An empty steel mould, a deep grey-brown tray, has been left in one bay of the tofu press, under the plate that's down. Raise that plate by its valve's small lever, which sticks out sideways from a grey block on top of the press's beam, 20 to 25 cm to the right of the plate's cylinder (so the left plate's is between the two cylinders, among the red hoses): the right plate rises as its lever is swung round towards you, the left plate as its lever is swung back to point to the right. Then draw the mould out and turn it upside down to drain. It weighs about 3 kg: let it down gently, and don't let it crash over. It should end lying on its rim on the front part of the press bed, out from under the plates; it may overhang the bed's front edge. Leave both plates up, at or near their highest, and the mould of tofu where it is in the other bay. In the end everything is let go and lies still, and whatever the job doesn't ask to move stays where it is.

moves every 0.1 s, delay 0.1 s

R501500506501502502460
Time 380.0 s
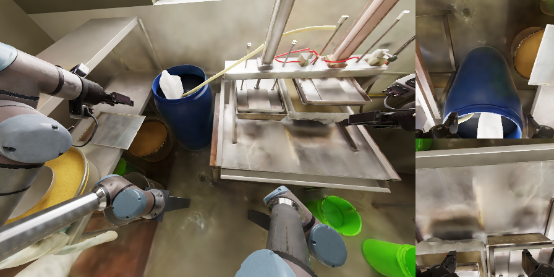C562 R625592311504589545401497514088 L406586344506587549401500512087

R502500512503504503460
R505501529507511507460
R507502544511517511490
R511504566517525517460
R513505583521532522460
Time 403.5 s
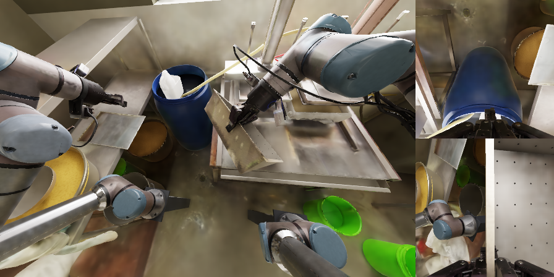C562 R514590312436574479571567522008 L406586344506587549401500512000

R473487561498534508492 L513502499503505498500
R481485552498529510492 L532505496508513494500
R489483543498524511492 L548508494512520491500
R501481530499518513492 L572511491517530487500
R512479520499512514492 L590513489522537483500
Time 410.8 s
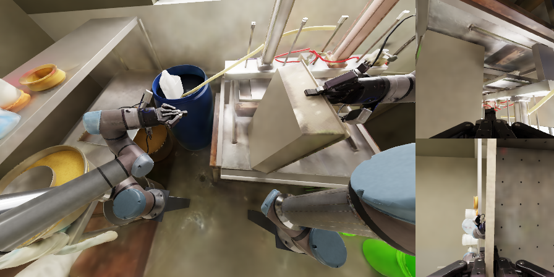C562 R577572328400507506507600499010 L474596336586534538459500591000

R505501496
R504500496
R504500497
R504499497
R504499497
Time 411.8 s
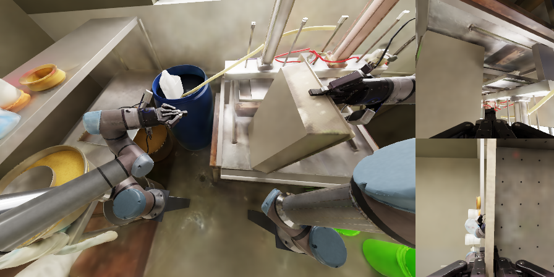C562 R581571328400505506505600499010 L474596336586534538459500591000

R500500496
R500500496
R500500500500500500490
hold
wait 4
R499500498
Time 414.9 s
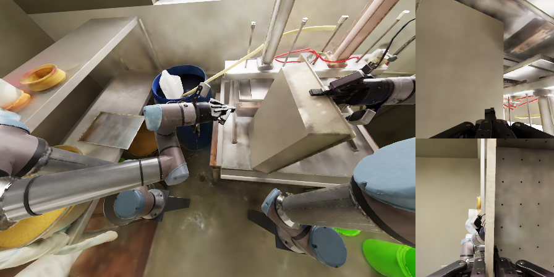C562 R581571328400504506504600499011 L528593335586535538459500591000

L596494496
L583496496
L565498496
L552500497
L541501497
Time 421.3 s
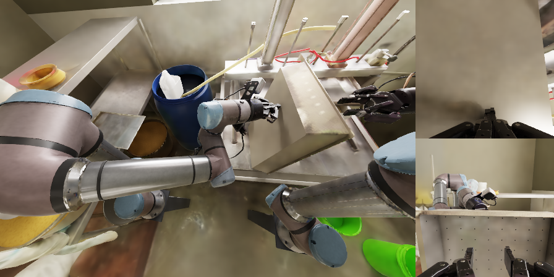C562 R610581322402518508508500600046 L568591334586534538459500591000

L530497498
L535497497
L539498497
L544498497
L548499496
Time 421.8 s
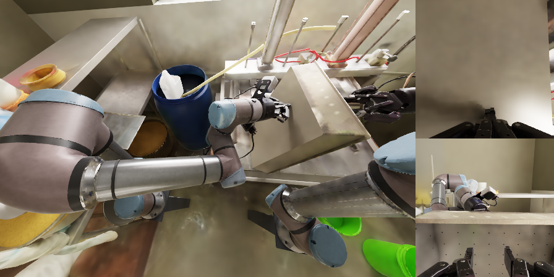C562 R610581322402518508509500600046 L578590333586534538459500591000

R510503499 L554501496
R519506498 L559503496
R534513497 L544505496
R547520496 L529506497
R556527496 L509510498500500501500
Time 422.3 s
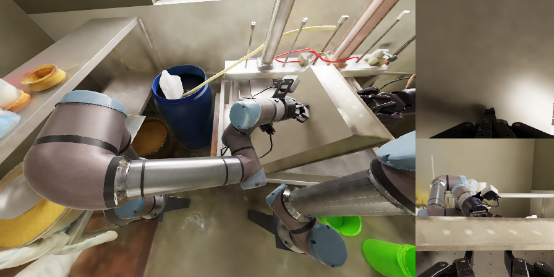C562 R615583322402517508509501600046 L593590332586534538459500591000

R561532495 L494513499499500502500
R564537495 L481519498499501503500
R565541495500499499500 L471526498499501503500
R565545494 L459530498498501504500
R564549494 L451536498498501504500
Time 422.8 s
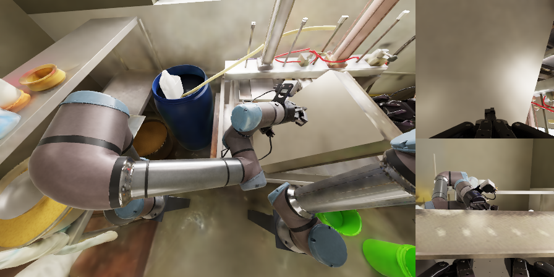C562 R634593321402518508508501600046 L590595331585537537460500592000

R562553494 L444541497498501505500
R561556495 L440545497498501506500
R557559495500500499500 L438549496498502506500
R555561495 L438551496497502506500
R551563496 L443557496497502507500
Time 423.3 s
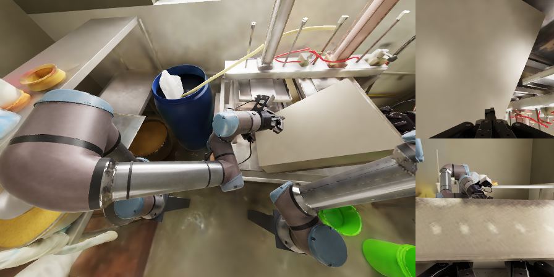C562 R652610320402518508508501600046 L573609330584542535462500592000

R548565496 L449562497497502508500
R544565496501500499500 L461569497497503509500
R540566496 L471574498496503510500
R536565497 L483578499496503511500
R533564497 L491581499496504512500
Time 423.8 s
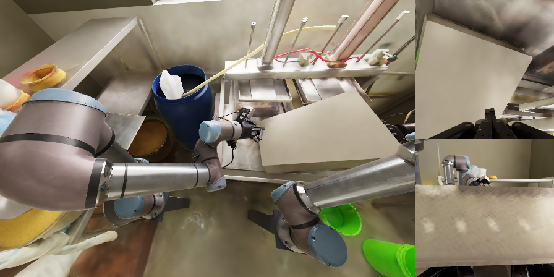C562 R666629319402519508508500600046 L561628328580551531464500593000

R528562498 L497582500496504512500
R525561498500500499500 L500583500496504512500
R521557498 L502583500496504512500
R519554498 L503583500496504512500
R515550498 L506581499497503511500
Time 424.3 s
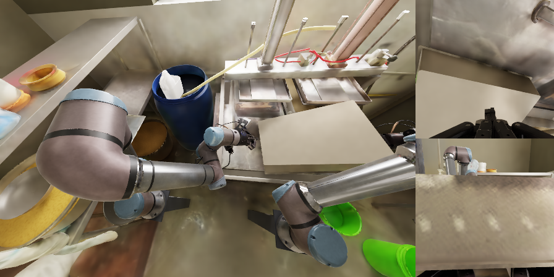C562 R673646318402520508508500600046 L561650328575561525468500595000

R513546498 L509577499497503510500
R510541499 L512570499497502508500
R509537499 L515563499498501507500
R507530499 L516552500498501505500
R505526499 L516543499499500504500
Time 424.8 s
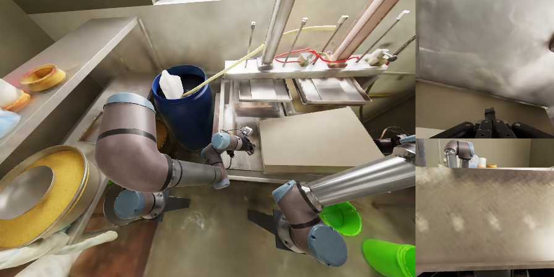C562 R677661318402520508508500600046 L564674328569569521471500596000

R504519499 L513532499
R503514500 L510523499
R502508500 L506515500
R501504500 L504509500
L502505500
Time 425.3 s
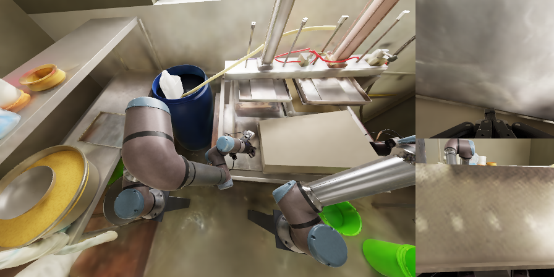C562 R678666318402520508508500600046 L568682327568571521471500596000

L501502500
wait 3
R501502500500500498500 L503500500
R502505500500500497500 L506500500
R505513500499500493500 L514501499
R508519499499500490500 L521503499
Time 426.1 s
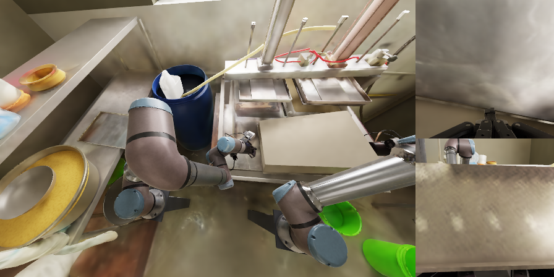C562 R679667318403522508508500600046 L569682327568571521471500596000

R511525499498500486500 L526504498
R513529499498500483500 L530504498
R513529499498500482500 L527504498
R513527499498500481500 L522503498
R512524499498500481500 L515502499
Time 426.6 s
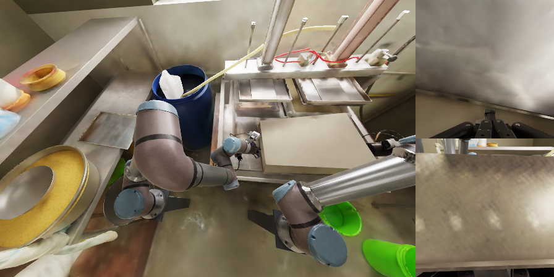C562 R682675318407536507508500600046 L577683327568571521471500596000

R512522500499500481500 L509501499
R511518500499500482500 L506499498
R510515500499500482500 L504499498
R509512500498500483500 L503499498
R509510500498500483500 L502499498
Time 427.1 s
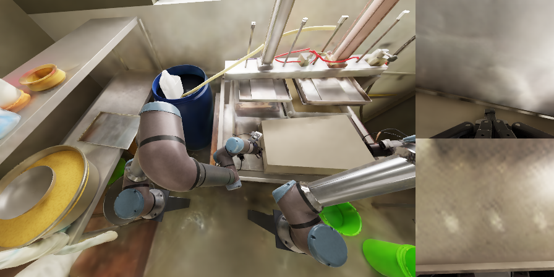C562 R686681317416554507508500600046 L579684327567571521470500595000

R509509500498500483500 L502499499
R509508500498500483500
R510508500499500484500
R511507500499500485500
R513506500499500487500
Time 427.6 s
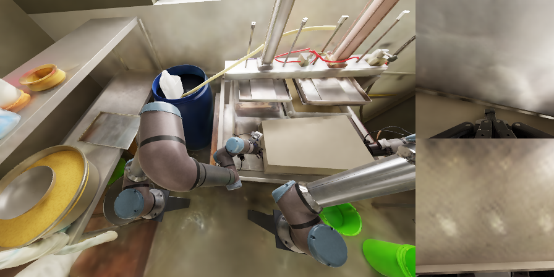C562 R689684317426567506508500600046 L579684327567571521470500595000

R515505499499500489500
R516504499499500492500
R517504499500500495500
R516504499500500497500
R517504499
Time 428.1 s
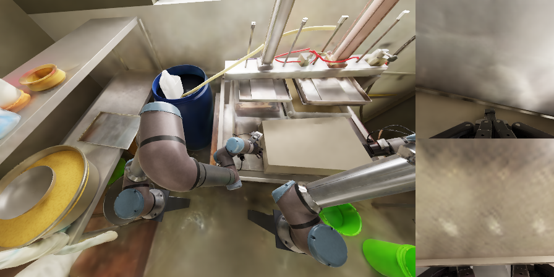C562 R694686317433574505508500600046 L579684327567571521470500595000

R500500500 L500500500
R500500500
R500503500 L499500500
R499503500 L498500500
R500504500 L497499500
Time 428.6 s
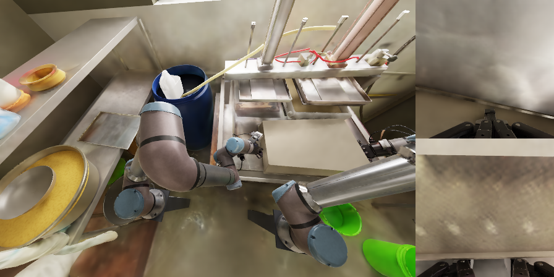C562 R696687317433574505508500600046 L579684327567571521470500596000

R500504500 L496499500
R501504500 L495499501
R501504500 L495499501
R501503500 L496498501
R501504501 L497498501
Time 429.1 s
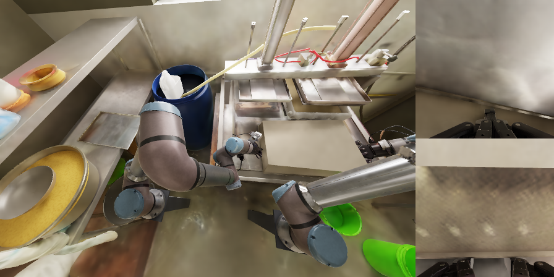C562 R696688316433574505508500600046 L578684327567571521471500596000

R501504501 L498498500
R502504501 L499498500
R502504500 L499498500
R502503500 L499498500
R501503500
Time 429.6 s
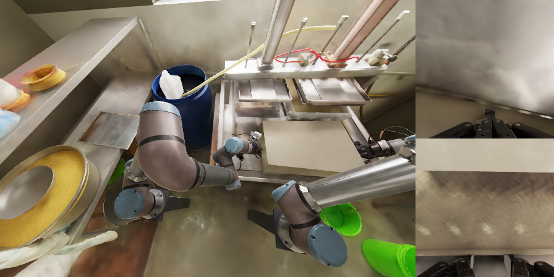C562 R697689316433574505508500600046 L578684327567571521471500596000

hold
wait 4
R502499501
R506499500
R511499500
R515499499
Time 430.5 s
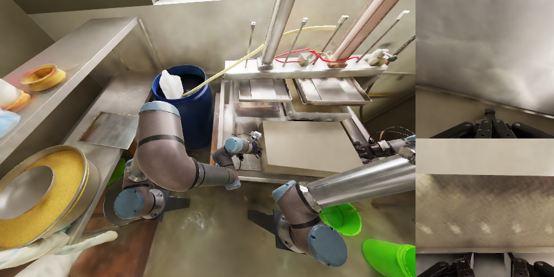C562 R698689316433574505508500600046 L577684327567571521471500596000

R517499499
R519499499
R500500500
hold
R496500500
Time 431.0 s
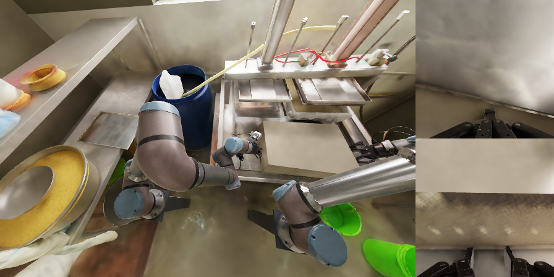C562 R701689316433574505508500600046 L577684327568571521471500596000

R496500500
R498499501
hold
hold
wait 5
R504496499500500500540 L496496499500500500540
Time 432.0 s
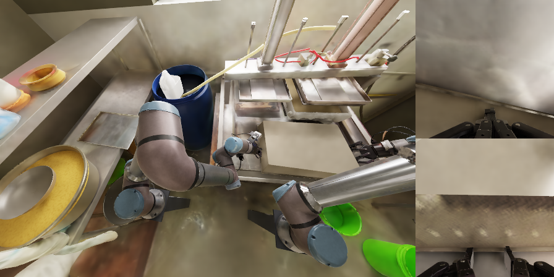C562 R700689316433574505508500600046 L577684327568571521471500596000

R509492499500500500540 L492491498500500500540
R520477498500500500540 L481477494500500500540
R530463496500500500540 L471463491500500500540
R534441496500500500529 L466440490500500500540
R535423495500500500515 L465422489500500500540
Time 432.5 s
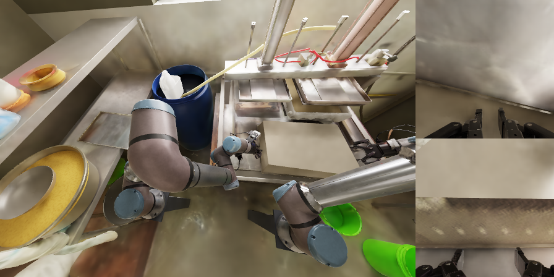C562 R705682316434574505508500600085 L573677326568571521471500596038

R532417496 L468416490500500500540
R528415496 L472415491500500500540
R521429497 L478431493500500500540
R516444497 L483446494500500500527
R510463498 L488465496500500500513
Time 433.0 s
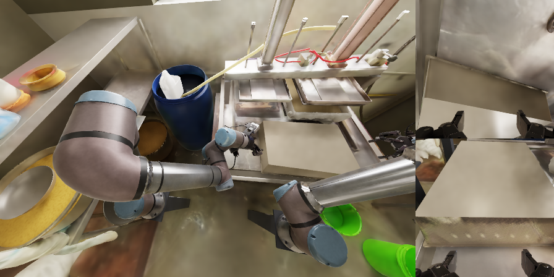C562 R713659315433574505508500600087 L565654324568570521471500596079

R506478498 L492480497500500500507
R503488498 L495490498
R502494499 L497495499
R501497499 L498498499
R501498499
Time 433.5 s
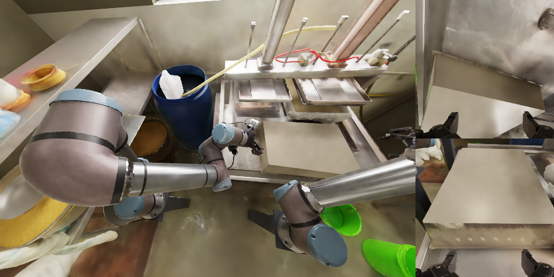C562 R715654315433574505508500600087 L563649323568570521471500596087

hold
hold
hold
hold
hold
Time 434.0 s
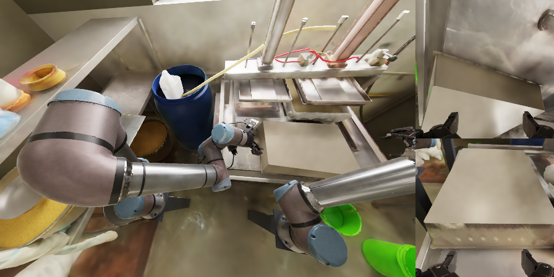C562 R715654315433574505508500600087 L563649323568571521471500596087

hold
hold
hold
hold
hold
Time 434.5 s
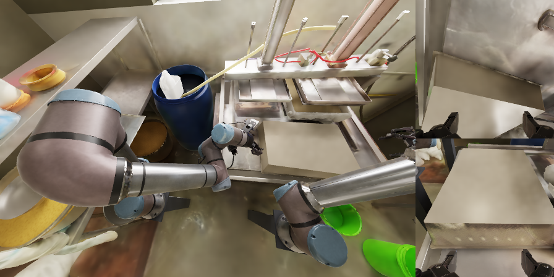C562 R715654315433574505508500600087 L563649323568571521471500596087

hold
hold
hold
hold
hold
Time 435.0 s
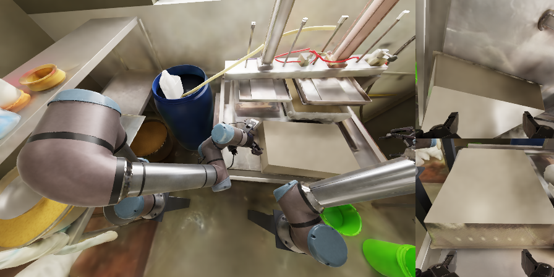C562 R715654315433574505508500600087 L563648323568570521471500596087

done
